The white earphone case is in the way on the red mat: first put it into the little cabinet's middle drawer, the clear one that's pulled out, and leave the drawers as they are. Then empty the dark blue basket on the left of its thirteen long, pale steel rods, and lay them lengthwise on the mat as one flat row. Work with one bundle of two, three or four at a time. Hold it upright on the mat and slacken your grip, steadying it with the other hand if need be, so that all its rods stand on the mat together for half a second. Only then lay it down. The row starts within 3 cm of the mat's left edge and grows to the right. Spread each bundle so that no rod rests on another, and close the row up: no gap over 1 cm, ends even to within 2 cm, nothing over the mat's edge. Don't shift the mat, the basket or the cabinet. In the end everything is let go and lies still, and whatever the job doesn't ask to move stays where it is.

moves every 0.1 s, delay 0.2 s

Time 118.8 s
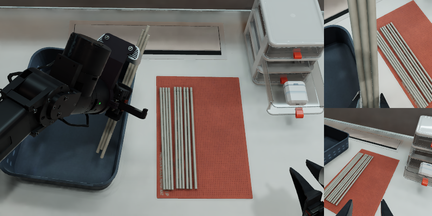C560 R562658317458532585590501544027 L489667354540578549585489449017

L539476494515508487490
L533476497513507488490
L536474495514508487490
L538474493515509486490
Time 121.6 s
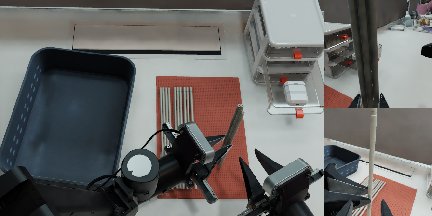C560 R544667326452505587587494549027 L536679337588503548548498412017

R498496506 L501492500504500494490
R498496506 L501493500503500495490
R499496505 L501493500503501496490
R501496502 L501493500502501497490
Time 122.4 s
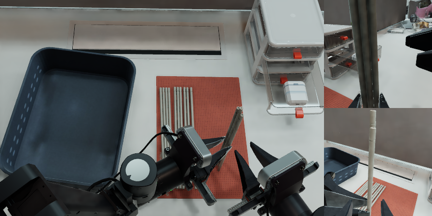C560 R542667329452504588587494548027 L536680337588499548548499412017

R501498500 L501493500
L501494500
L500494501
L500494501
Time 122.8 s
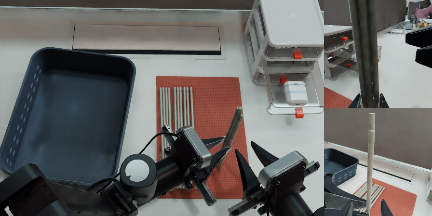C560 R542666329452503588588494548027 L536680337588498548548499412017

L501495500
L500497500
hold
hold
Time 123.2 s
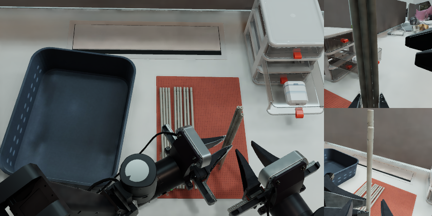C560 R542666329453503588588493548027 L536679337588497548548499412017

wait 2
R495500509 L500504500
R490500517500499501500 L500507500501500499490
R490498517 L500508500
R492494514 L500505500
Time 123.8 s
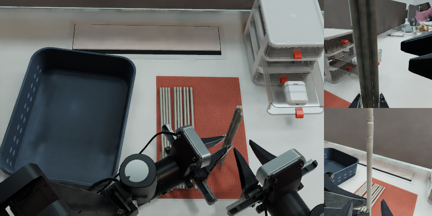C560 R541667331452504588588494548027 L536679337588496548548499412017

R493495512 L500503500
R494497511 L500503500
R495498509 L500503500
R496498508 L500503500
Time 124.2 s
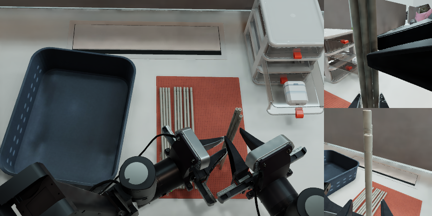C560 R538667336452503587587494548027 L537680337588495548548499412017

R496498507 L500503500
R496498507500501501500 L500503500
R498498505 L500502500
R500498502500500501481 L500502500
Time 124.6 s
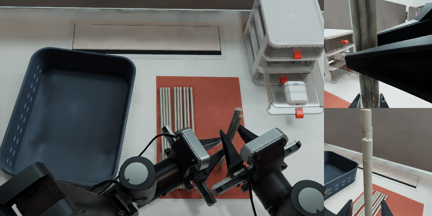C560 R536667339452503588587494548027 L537680337588494548548499412017

R500499501501500500481 L500502500
R499499500501499500489 L500502500
L500502500
R499499500 L500502500
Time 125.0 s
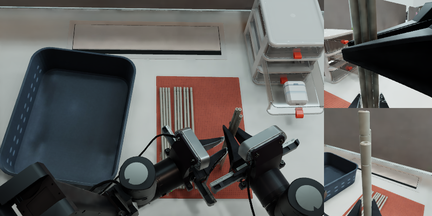C560 R536667340453503588588495548008 L537680337588494548548499412016

R498499499 L500502500
R498499499 L500502500
L501502499499500500514
L500502500499500500508
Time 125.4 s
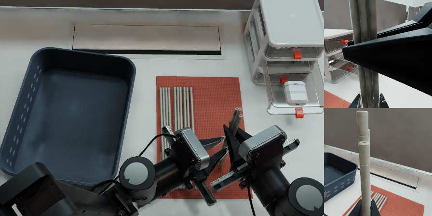C560 R536667340452502588588495548007 L536680337588494548548499412016

L500502500500500500506
hold
hold
hold
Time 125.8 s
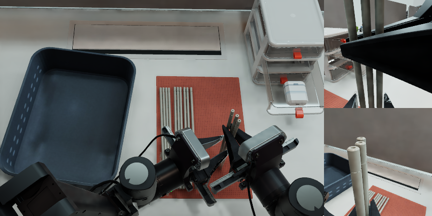C560 R535666340451502587587495549007 L537681337588495548548499412025

L500498500500500500494
L500498500500500500494
hold
hold
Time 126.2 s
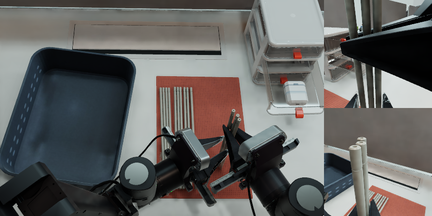C560 R535666340451502587587495549007 L537681337588495548548499412021

hold
hold
L501499501
L503499502
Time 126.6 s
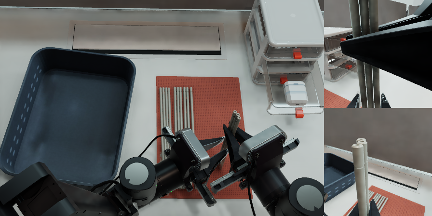C560 R536666340452502588587495548007 L537681337588495548548499412019

L503499501
hold
L500502500
L500502500
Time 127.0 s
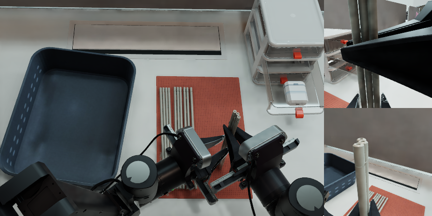C560 R536666340452502588587495548007 L537680337588495548548499412019

L500502500
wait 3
L500501500500500500480
L500501500500500500480
L500501500500500500483
L500501500500500500483
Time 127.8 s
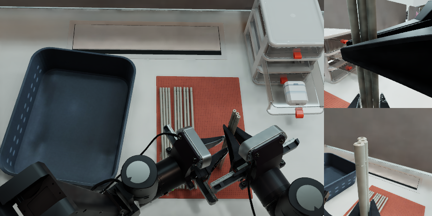C560 R536667340452502588587495548007 L537680337588495548548499412018

L500501500500500500483
R500500500500500500521
R500500500500500500521
R500500500500500500513
hold
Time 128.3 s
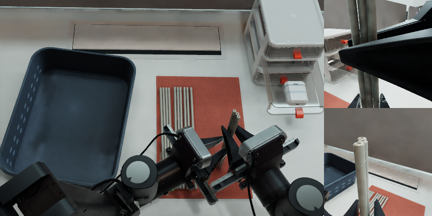C560 R536667340452502588587495548020 L537680337588495548548499412017

hold
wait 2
R507497487 L501495500
R513495474 L501488501499499501490
R510499479 L500490501
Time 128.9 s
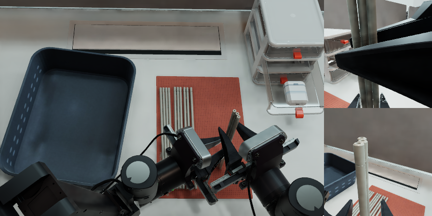C560 R536666339452502588587495548027 L537680337588495548548499412017

R512503481495500499500 L501489501497496501490
R519500476493500498500 L501487502496494501490
R523499470492500498500 L502487503494492502490
R513507480492499498500 L501487503496495501490
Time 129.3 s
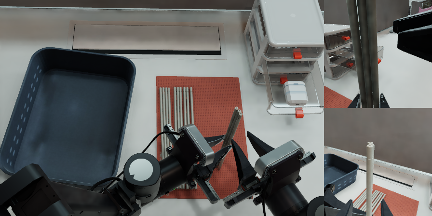C560 R542662331453501588588495547027 L537680338586500551551498414017

R516507485487500497500 L501486504495493501490
R525499485484501496500 L501484505494491502490
R526497484485502496500 L501484505494491502490
R524503482483500496500 L501485506493490502490
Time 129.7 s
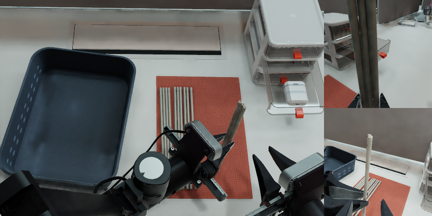C560 R550660324455511589589497545027 L538680339581510558559494419017

R526502481482500496500 L500486509491487503490
R517500485487499498500 L500485507494490501490
R503504491493497500500 L499487507494490501490
R497506496496497501500 L499489509492488502490
